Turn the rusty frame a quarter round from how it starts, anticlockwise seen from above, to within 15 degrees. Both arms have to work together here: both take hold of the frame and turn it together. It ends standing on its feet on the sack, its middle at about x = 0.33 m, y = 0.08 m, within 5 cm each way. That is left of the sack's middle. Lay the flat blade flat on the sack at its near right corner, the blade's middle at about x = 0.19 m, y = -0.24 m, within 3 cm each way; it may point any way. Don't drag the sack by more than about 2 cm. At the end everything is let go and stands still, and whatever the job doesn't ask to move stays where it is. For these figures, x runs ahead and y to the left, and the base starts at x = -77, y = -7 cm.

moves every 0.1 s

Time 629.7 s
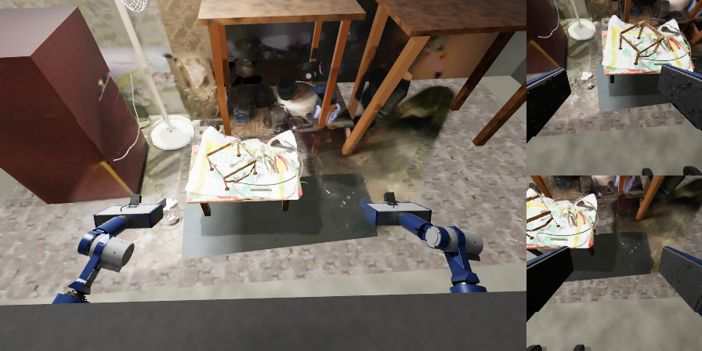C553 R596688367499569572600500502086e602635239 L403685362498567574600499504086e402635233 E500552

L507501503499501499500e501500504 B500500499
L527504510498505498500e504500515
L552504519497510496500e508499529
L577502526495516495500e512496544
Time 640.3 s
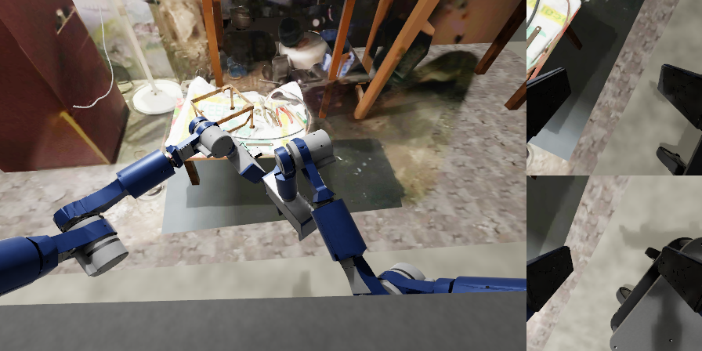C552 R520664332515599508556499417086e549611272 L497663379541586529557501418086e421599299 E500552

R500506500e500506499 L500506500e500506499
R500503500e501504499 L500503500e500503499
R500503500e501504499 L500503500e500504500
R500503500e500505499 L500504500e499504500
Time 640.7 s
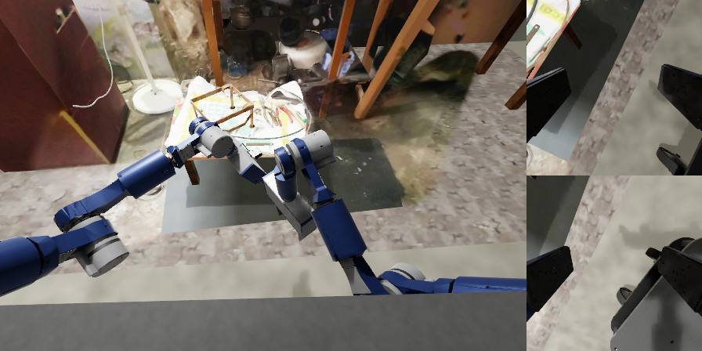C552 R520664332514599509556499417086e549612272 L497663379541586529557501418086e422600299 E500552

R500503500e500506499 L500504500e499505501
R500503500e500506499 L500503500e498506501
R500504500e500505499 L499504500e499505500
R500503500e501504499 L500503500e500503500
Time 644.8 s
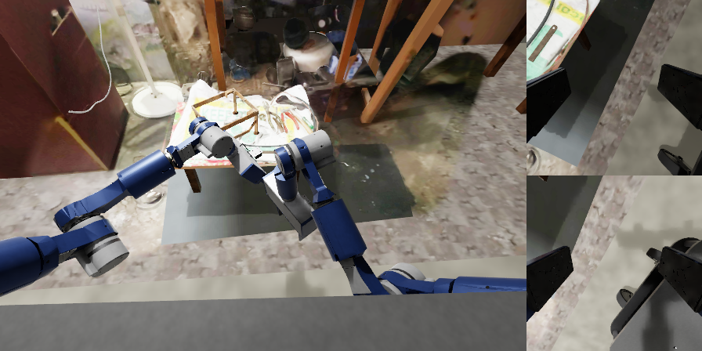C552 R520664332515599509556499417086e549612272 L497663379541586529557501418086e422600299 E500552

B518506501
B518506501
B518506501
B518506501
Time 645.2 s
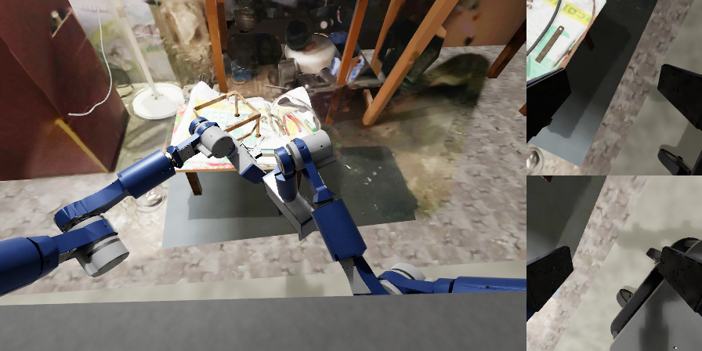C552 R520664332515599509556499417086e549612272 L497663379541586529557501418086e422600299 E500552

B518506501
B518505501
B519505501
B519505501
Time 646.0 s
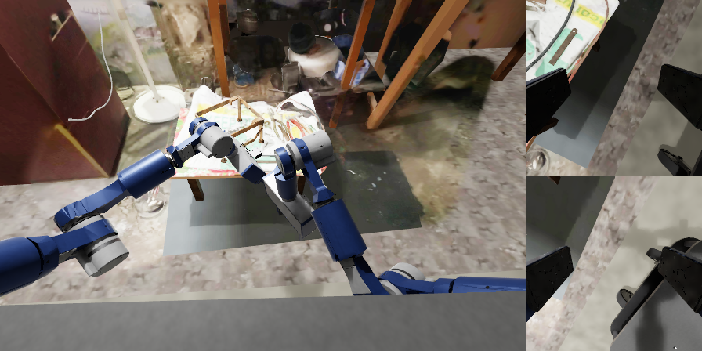C552 R520664332515599509556499417086e549612272 L497663379541586529557501418086e422600299 E500552

B518506501
B518506501
B518506501
B518505501
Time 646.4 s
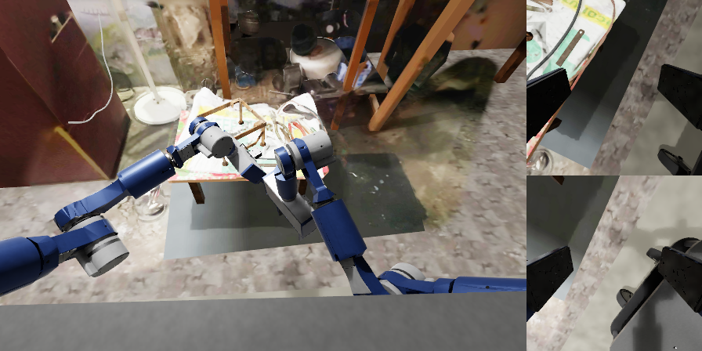C552 R520664332515599509556499417086e549612272 L497663379541586529557501418086e422600299 E500552

B518505501
B518505501
B518506501
B518506501
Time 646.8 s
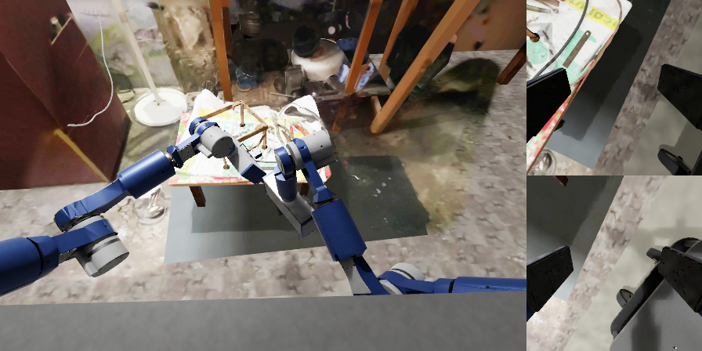C552 R520664332515599509556499417086e549612272 L497663379541586529557501418086e422600299 E500552

B518506501
B518506501
B518506501
B518506501
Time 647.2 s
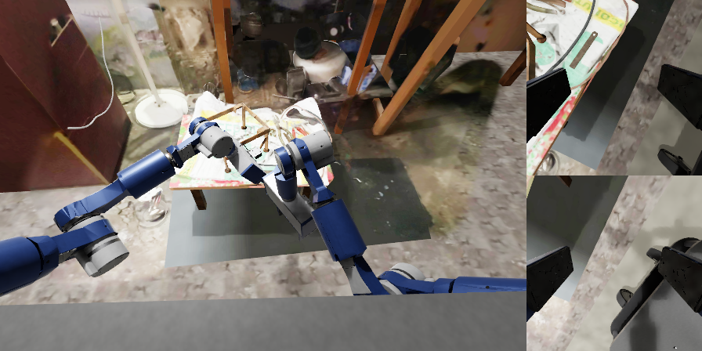C552 R520664332515599509556499417086e549612272 L497663379541586529557501418086e422600299 E500552

B518505501
B518505501
B519505501
B519506501
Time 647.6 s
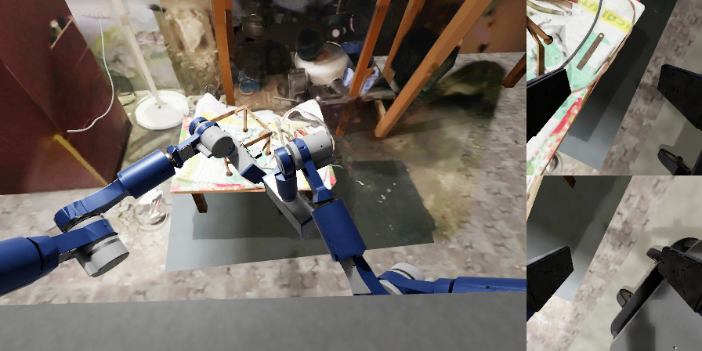C552 R520664332515599509556499417086e549612272 L497663379541586529557501418086e422600299 E500552

B519506501
B518506501
B518506501
B518506501
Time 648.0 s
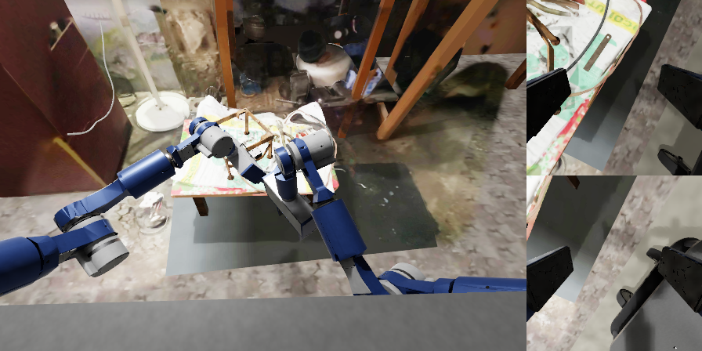C552 R520664332515599509556499417086e549612272 L497663379541586529557501418086e422600299 E500552

B518506501
B518506501
B518505501
B518505501
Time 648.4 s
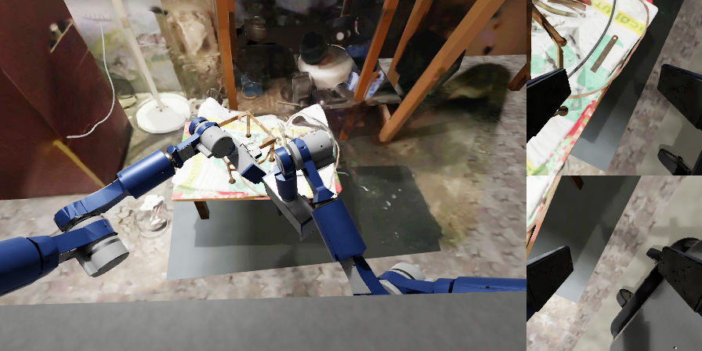C552 R520664332515599509556499417086e549612272 L497663379541586529557501418086e422600299 E500552

B518505501
B518506501
B518506501
B518506501
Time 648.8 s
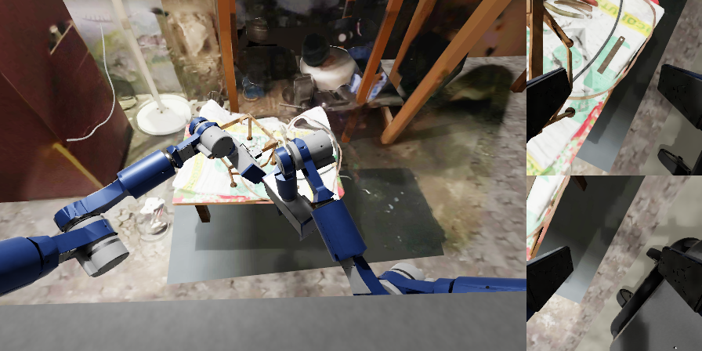C552 R520664332515599509556499417086e549612272 L497663379541586529557501418086e422600299 E500552

B518506501
B518506501
B518506501
B518506501
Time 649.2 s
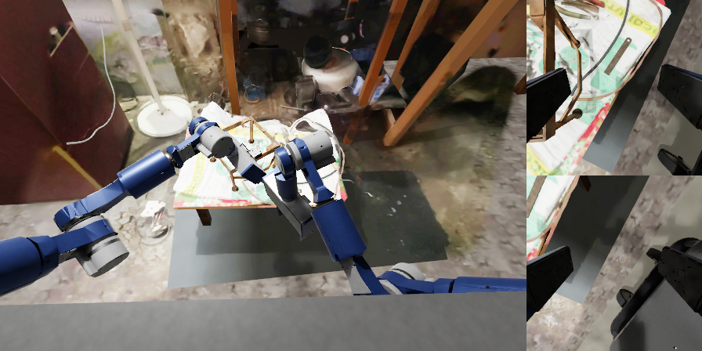C552 R520664332515599509556499417086e549612272 L497663379541586529557501418086e422600299 E500552

B519505501
B519505501
B519505501
B518506501
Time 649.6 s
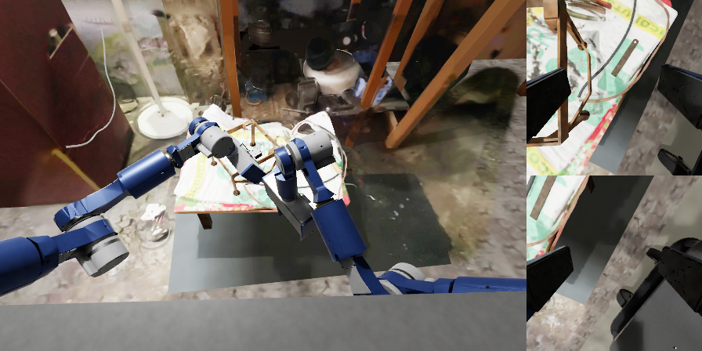C552 R520664332515599509556499417086e549612272 L497663379541586529557501418086e422600299 E500552

B518506501
B518506501
B518506501
B518506501
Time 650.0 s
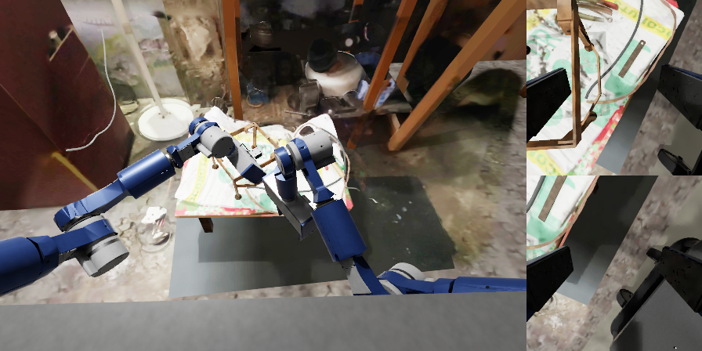C552 R520664332515599509556499417086e549612272 L497663379541586529557501418086e422600299 E500552

B518506501
B518505501
B518505501
B518505501
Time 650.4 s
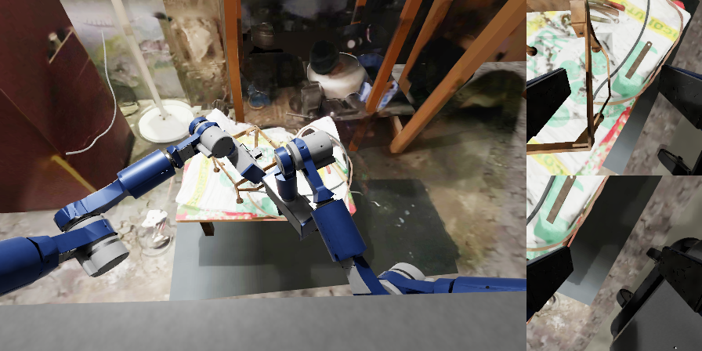C552 R520664332515599509556499417086e549612272 L497663379541586529557501418086e421600299 E500552

B518506501
B518506501
B518506501
B518506501
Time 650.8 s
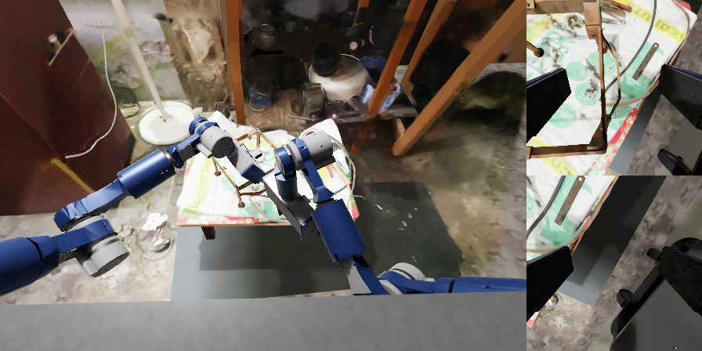C552 R520664332515599509556499417086e549612272 L497663379541586529557501418086e422600299 E500552

B518506502
B519506501
B519506501
B519505501
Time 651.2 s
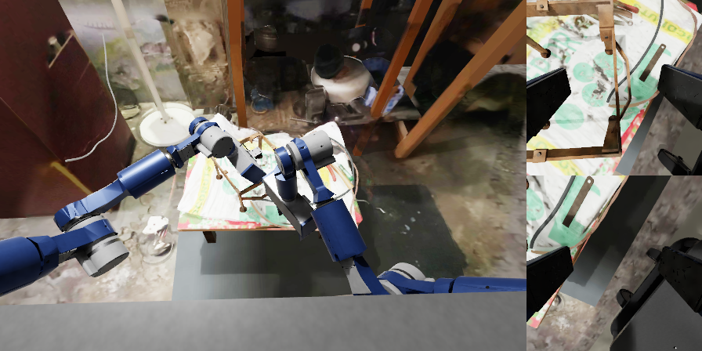C552 R520664332515599509556499417086e549612272 L497663379541586529557501418086e422600299 E500552

B518505501
B518505501
B518506501
B518506501
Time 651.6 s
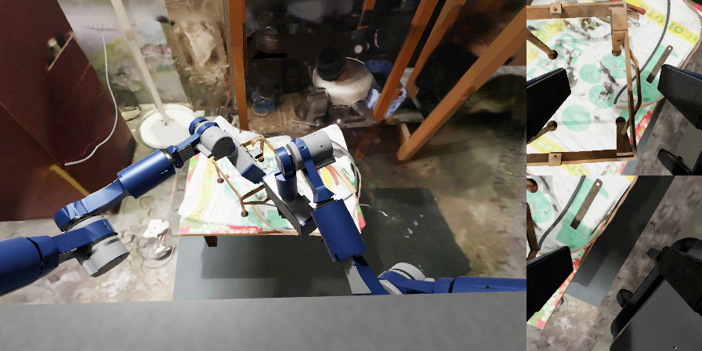C552 R520664332515599509556499417086e549612272 L497663379541586529557501418086e422600299 E500552

B518506501
B518506501
B518506501
B518506501
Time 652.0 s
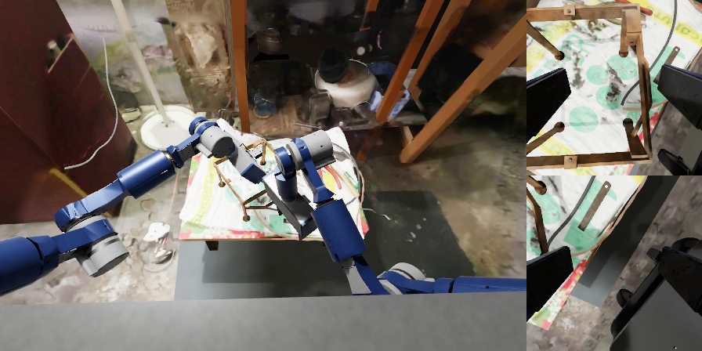C552 R520664332515599509556499417086e549612272 L497663379541586529557501418086e422600299 E500552

B518506501
B518505501
B518505501
B519505501
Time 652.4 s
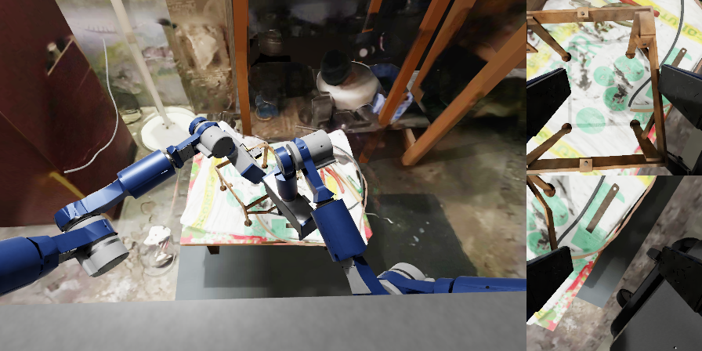C552 R520664332515599509556499417086e549612272 L497663379541586529557501418086e421600299 E500552

B519506501
B519506501
B518506501
B518506501
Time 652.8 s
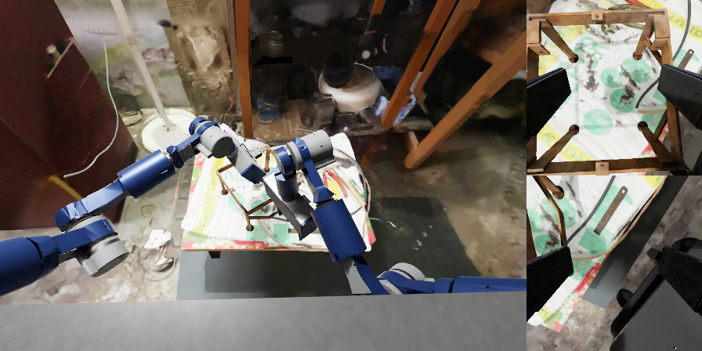C552 R520664332515599509556499417086e549612272 L497663379541586529557501418086e422600299 E500552

B518506501
B518506501
B518505501
B518505501
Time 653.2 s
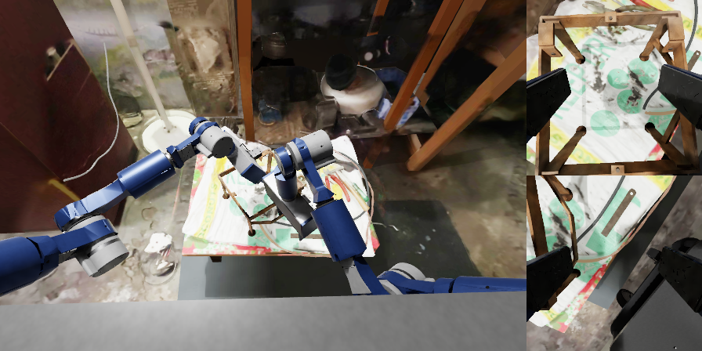C552 R520664332515599509556499417086e549612272 L497663379541586529557501418086e421600299 E500552

B518505501
B518506501
B518506501
B518506501
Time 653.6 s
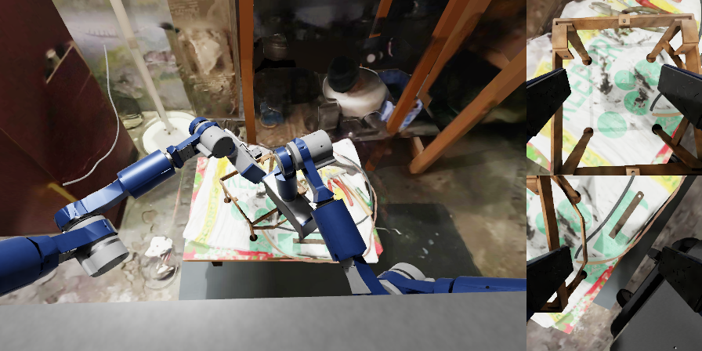C552 R520664332515599509556499417086e549612272 L497663379541586529557501418086e422600299 E500552

B518506501
B518506501
B518506501
B519505501
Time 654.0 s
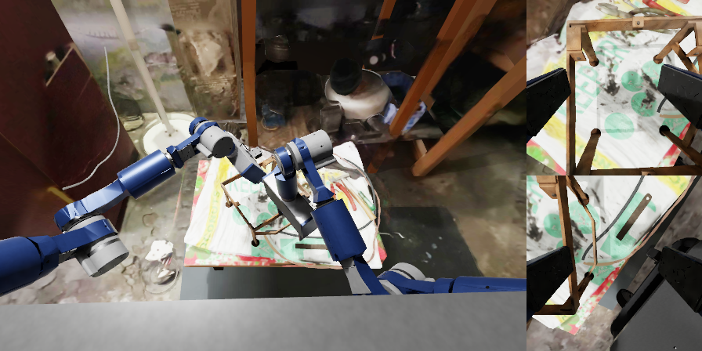C552 R520664332515599509556499417086e549612272 L497663379541586529557501418086e422600299 E500552

B519505501
B519505501
B518506501
B518506501
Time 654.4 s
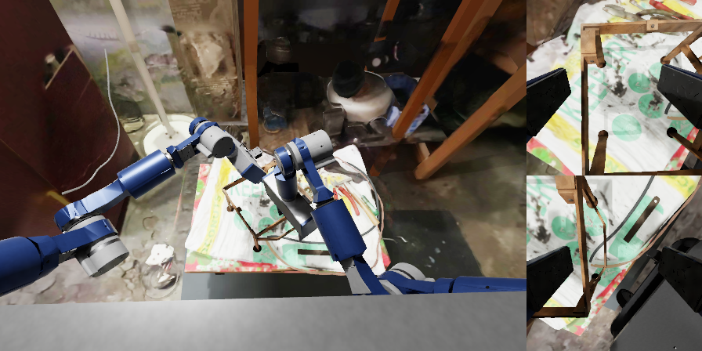C552 R520664332515599509556499417086e549612272 L497663379541586529557501418086e422600299 E500552

B518506501
B518506501
B518506501
B518506501
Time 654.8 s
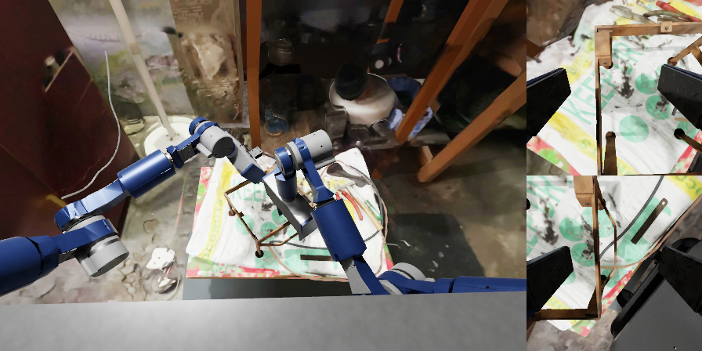C552 R520664332515599509556499417086e549612272 L497663379541586529557501418086e422600299 E500552

B518506501
B518505501
B514504501
B509503501
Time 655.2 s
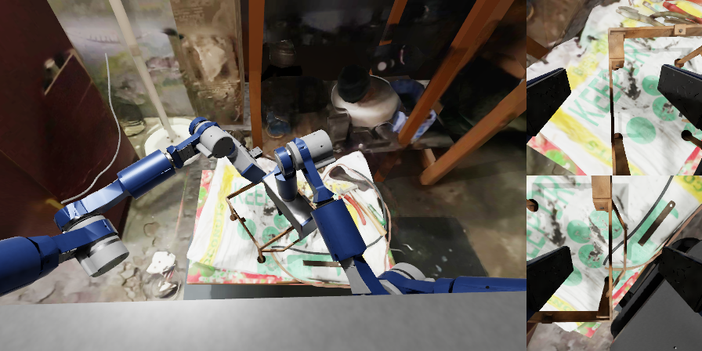C552 R520664332515599509556499417086e549612272 L497663379541586529557501418086e422600299 E500552

hold
hold
hold
hold
R500504501501500500460 L500504500499500500460
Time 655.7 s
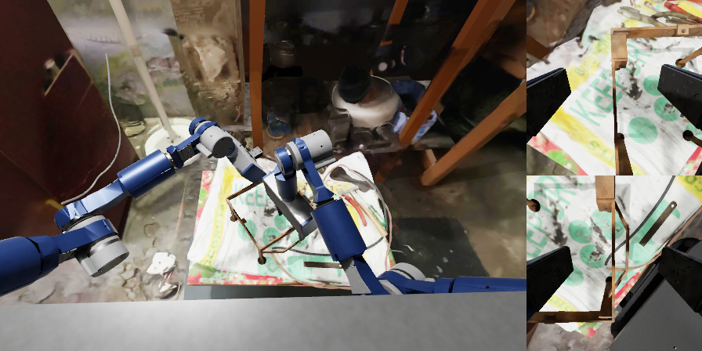C552 R520664332514599509556499417076e549612272 L497664379541586529557500418076e422600299 E500552

R500508502501500500460 L501508500499500500460
R500516502500500500472 L501517501500500500472
R501523503500500500485 L501524501500500500485
R501526501500500500493 L500527499499500500493
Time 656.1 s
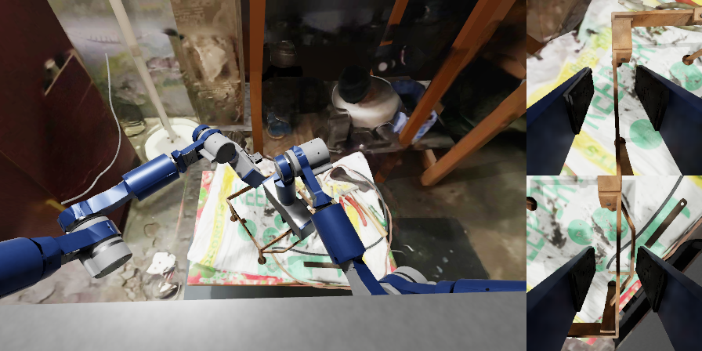C552 R520671334514598510556500417039e550613271 L497671379541587528557500418039e423600299 E500552

R500526500 L501526500
R500518500 L501519500
R501511500 L501511499
R500506499500500500463 L500505500500500500463
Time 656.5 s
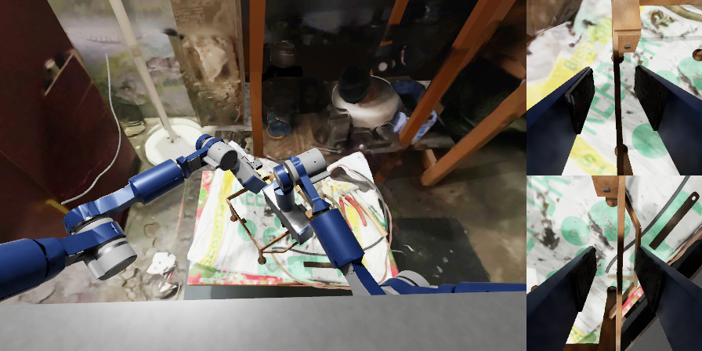C552 R520677334514598510556500417026e551614270 L497678379541587528557500418026e426600298 E500552

R500503499500500500463 L500502500500500500463
R500501500500500500486 L500501500500500500486
hold
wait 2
R500496500 L501496500
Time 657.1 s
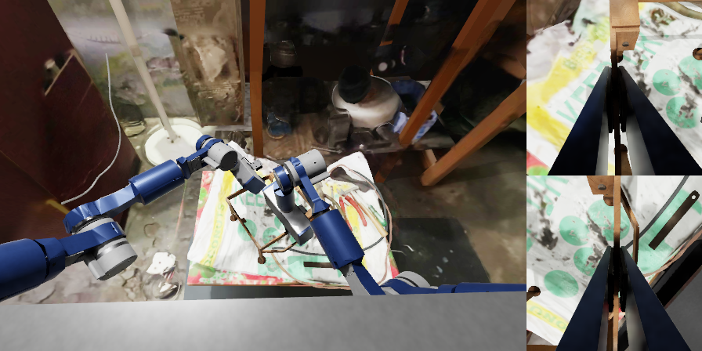C552 R520678333514598510556500417003e551614270 L497678379541587528557500417003e426600298 E500552

R500491500 L500492500
R500486500 L500486500
R500482500 L500481500
R501484501 L500483500
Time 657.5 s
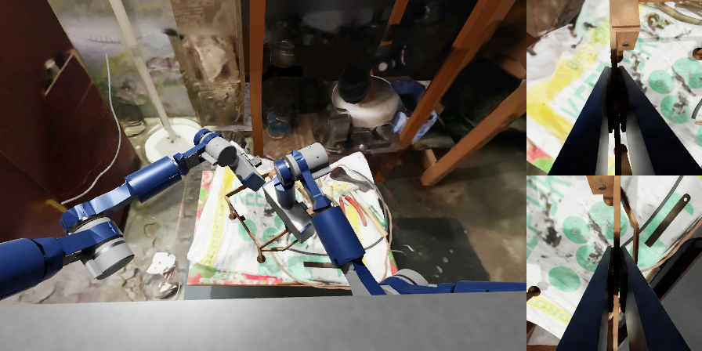C552 R520672333514599509556500417003e550614271 L496673378541587528557500418003e424600299 E500552

R501488501 L500488501
R500494500 L500495501
hold
hold
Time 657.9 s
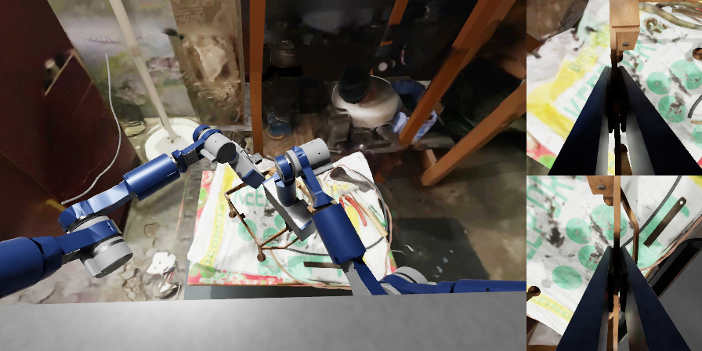C552 R520670333514599509556500417003e550613271 L497670379541587528557500418003e423600299 E500552

hold
R501501500500498500498 L498500499500498500498
R502501501500497500498 L497500499501497500498
R503500503500494500498 L493501498500493500498
R505500505500490500498 L489501497500490500498
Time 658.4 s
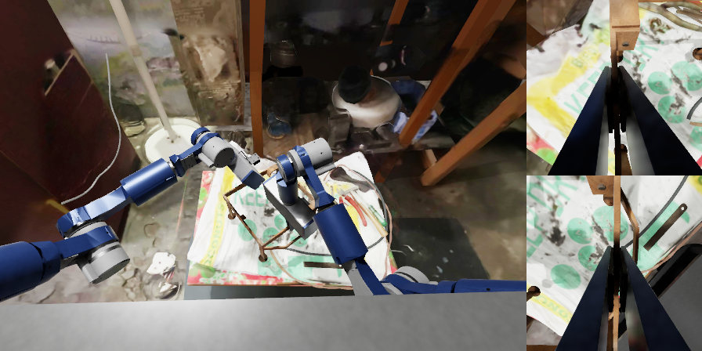C552 R521670334513599510562500422003e551614272 L494670378539587531563500422003e421603297 E500552

R507501508500486500498 L485501494500486499498
R507501510500483500498 L482502492500483500498
R507501512500480500498 L480502489500480500498
R507501514501478500498 L479502487500478500498
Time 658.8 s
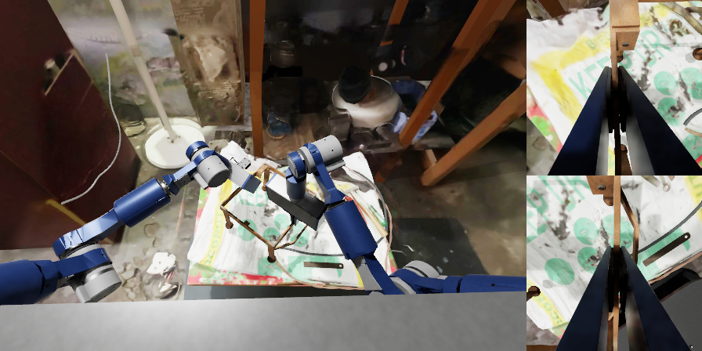C552 R524670339510599513581500441003e557616275 L487670374529587540581500441003e417612290 E500552

R506501516501478500498 L479503485500478500498
R505500517500478500498 L480501484500477500498
R503500517500478500498 L482502482500477500498
R502500518500478500498 L483502482500478500498
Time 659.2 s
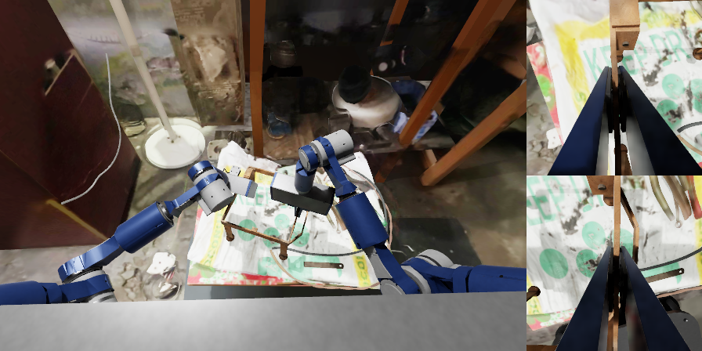C552 R526670346505599516596500471003e563616280 L479670367514587548596500472003e419619281 E500552

R500500518500478500498 L485501481500478499498
R498500519500478500498 L486501480500478500498e520513475
R496501519500478500498 L488501479500477500498e525510475
R495500519500478500498 L490501479500477500498
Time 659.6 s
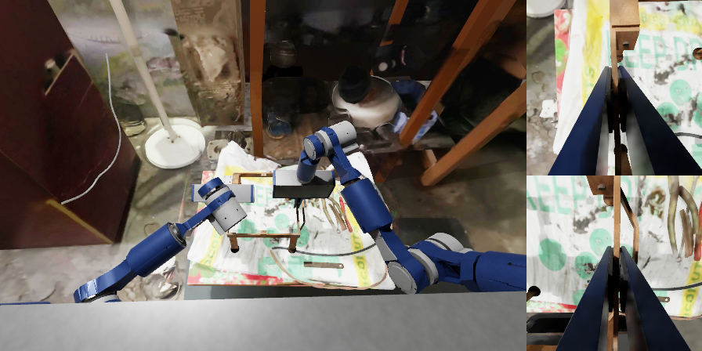C552 R524670354499599517600500504003e567612287 L473670358497587549600500505003e427624272 E500552

R493500519500478500498 L492501479500478500498
R492499519500478500498 L493500479500477499498
R490499517500478501498 L495500479500478499498
R489500516500479501498 L496500480500478500498e527498482
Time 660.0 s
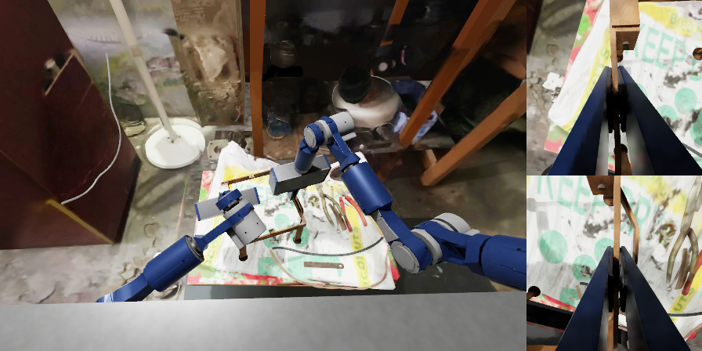C552 R521670362494599516594500535003e568607294 L471670349482587546593501536003e436624266 E500552

R489500514500482500498 L498500483501481500498e525497484
R490499511500484500498 L500500485501484499498
R492502507500489500498 L500503489500489499498
R494504505500492500498 L500505493500492499498
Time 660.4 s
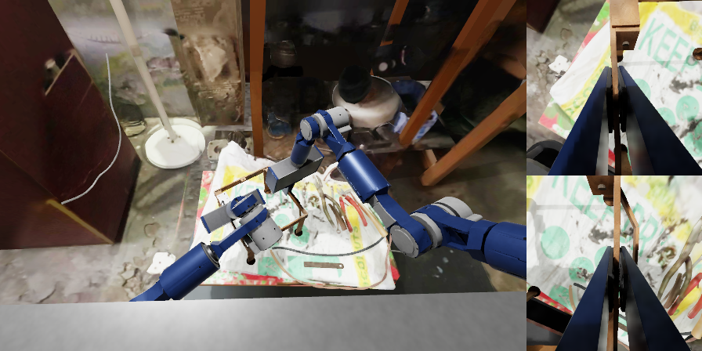C552 R517671366491599514585500553003e567601298 L470671344473587541584500554003e444623262 E500552

R496509503500496501498 L500510497500496500498
R498514501 L500513499
R499514500 L500514500
R499514499 L500514500
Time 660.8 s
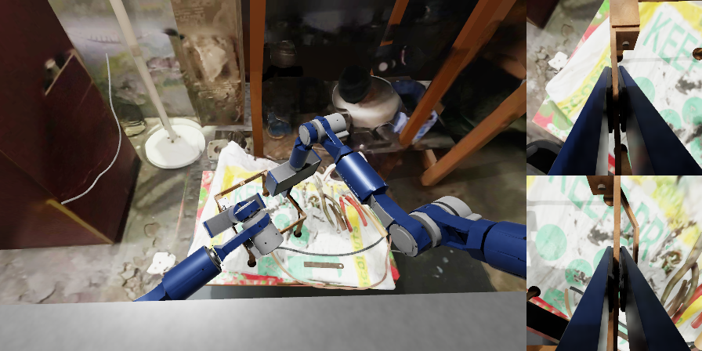C552 R516676366490599514583500555003e567601298 L470676343472587541583500556003e444623261 E500552

R500510499 L500510500e502501495
R499506499 L500507500e503501495
R499503500500498500530 L501503500501498500530
R500501500500498500530 L501501500501498499530
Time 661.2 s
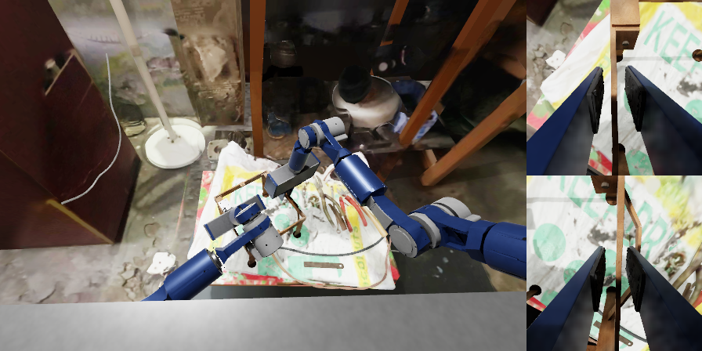C552 R516678366490599514583501556026e566601298 L470678344472587541582499557026e444623260 E500552

R500501500500500500513 L500501500500500500513
hold
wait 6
R500496499 L500496499
R500492500 L500492499
